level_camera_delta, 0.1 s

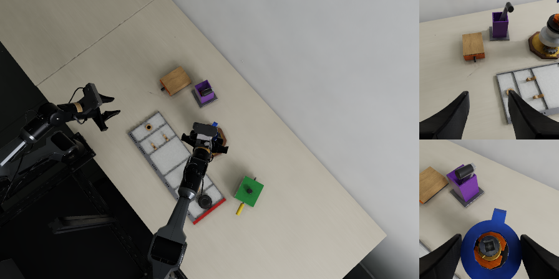R 1 1203 267, 20 73 65, 96 0 -30, 66. L -338 1160 356, 66 67 34, 45 1 -89, 45. Camera 1387, 0 98 20, 100 0 0

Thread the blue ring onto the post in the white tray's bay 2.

R490471470505500499494 L500500500500500500501
